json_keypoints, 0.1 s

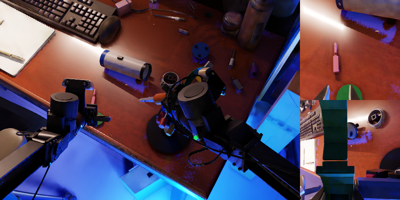R 377 -29 205, 72 35 -60, -31 -61 -73, 28. L 420 202 75, 73 -14 -67, -14 -99 6, 23. Camera 2 -4 879, 48 4 -88, 2 -100 -3
{"right": {"points": [290.7, -71.6, 276.8, 384.5, -14.5, 222.7, 369.7, -43.7, 187.6]}, "left": {"points": [332.0, 219.1, 154.6, 416.8, 181.1, 75.8, 422.7, 223.2, 73.4]}}

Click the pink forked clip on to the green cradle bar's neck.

{"right": {"points": [291.0, -70.9, 275.4, 379.5, -21.2, 210.6, 373.3, -33.3, 195.9]}, "left": {"points": [342.2, 216.6, 144.3, 424.1, 185.9, 59.3, 428.3, 229.4, 58.8]}}
